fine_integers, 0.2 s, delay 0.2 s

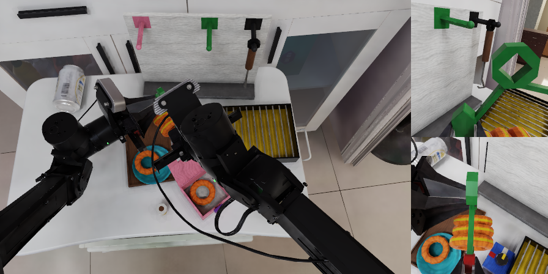R 402 57 226, 64 44 -63, 56 -83 0, 8. L 471 115 181, 56 -83 1, -81 -56 17, 18. Camera 158 12 761, 38 0 -93, 1 -100 0
40172,5737,22561,-25058,-7766,-12034,805,47119,11469,18146,16534,-7043,15256,1753

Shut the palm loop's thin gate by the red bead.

40657,6148,20803,-24958,-7687,-12213,0,47088,11448,18151,16519,-7061,15244,0
